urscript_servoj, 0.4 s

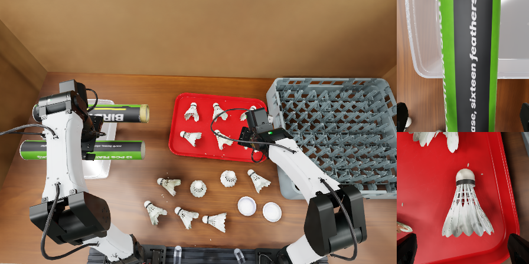R joints 17 105 73 -37 14 30, 406 -160 98, 40 -12 -91, -27 -96 1, 75. L joints 20 107 105 -86 -12 -71, 325 395 212, -2 21 -98, 100 1 -2, 93. Camera 75 54 891, 41 0 -91, 3 -100 1
servoj([0.3036, 1.8253, 1.2782, -0.6471, 0.2445, 0.5249]) # right
rq_move(50) # right
servoj([0.3405, 1.8605, 1.8366, -1.5023, -0.2118, -1.2387]) # left
rq_move(0) # left

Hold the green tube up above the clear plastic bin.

rq_move(52) # right
servoj([0.3863, 1.9005, 1.8793, -1.4899, -0.2326, -1.2053]) # left
